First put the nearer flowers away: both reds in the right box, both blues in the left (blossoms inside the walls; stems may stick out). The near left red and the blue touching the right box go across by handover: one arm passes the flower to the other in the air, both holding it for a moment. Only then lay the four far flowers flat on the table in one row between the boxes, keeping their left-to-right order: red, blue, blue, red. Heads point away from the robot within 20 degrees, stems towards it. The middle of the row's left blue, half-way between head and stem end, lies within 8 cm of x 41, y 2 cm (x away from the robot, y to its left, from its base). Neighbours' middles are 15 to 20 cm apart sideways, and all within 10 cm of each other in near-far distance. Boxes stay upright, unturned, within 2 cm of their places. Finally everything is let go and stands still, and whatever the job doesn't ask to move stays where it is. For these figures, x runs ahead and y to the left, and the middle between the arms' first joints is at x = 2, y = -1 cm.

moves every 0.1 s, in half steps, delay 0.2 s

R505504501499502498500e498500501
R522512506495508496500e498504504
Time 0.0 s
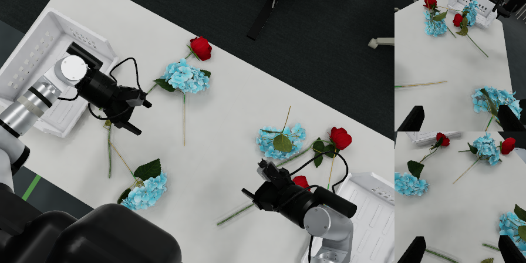C578 R544760269444568548570507572092e560708178 L463762313572557459475466409091e383712286

R545524513492518491500e496506509
R565534519490528487500e494510513
R582542521489534486500e492512519
R596546520485540483500e490514522
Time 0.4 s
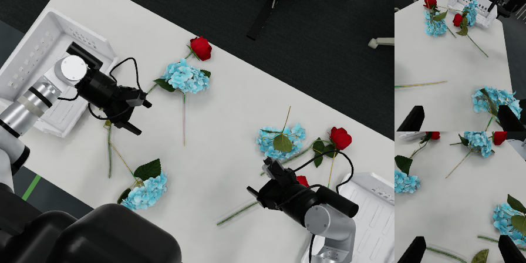C578 R551764270453573549576506564092e559709179 L463762313572557459475466409091e383712286

R604548515484546481500e488516526
R608548510486548480500e486516527
R609550500484550481500e487516529
R607546492484550481500e486514532
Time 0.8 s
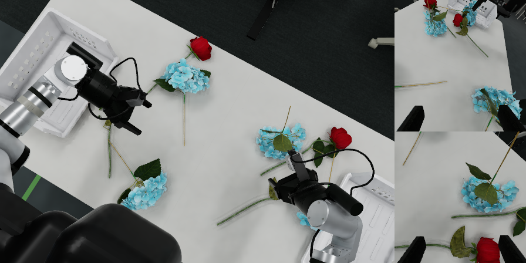C578 R575775272483585550594499533092e557712184 L463762313572557459475466409091e383712286

R599542487487548482500e485514530
R589538482490546483500e484514528
R577536477490542483500e484512528
R565530475491536485500e485510525
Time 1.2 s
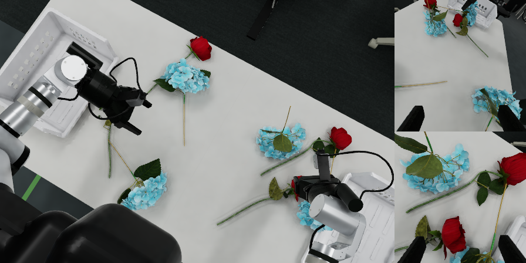C578 R594784269509590543599489502092e555715189 L463762313572557459475466409091e383712286

R551524476493530488500e488508523
R538518482494524490500e491506520
R525514487495518491500e493504516
R513506495498510497500e494502510
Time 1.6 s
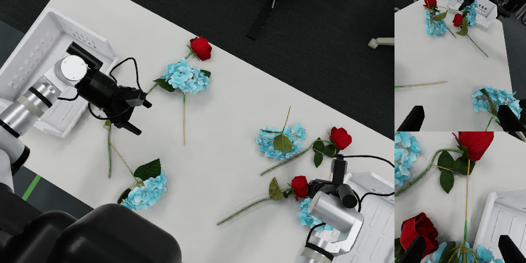C578 R609790263530590531594477477092e552717193 L463762313572557459475466409091e383712286

R504502500e498502504
hold
hold
hold
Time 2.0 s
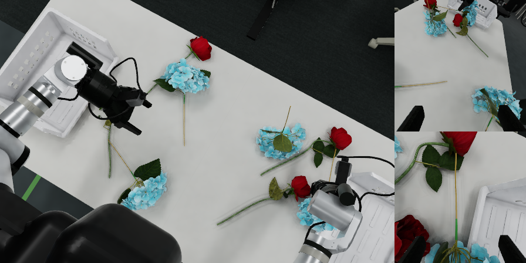C578 R610791262533590529593475473092e551717195 L463762313572557459475466409091e383712286

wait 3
L498508501502500503500e498498501
L493528500512502512500e495494503
L485554502522506522500e489488504
L474576499533510527500e484484505
L463588501542514531500e478478506
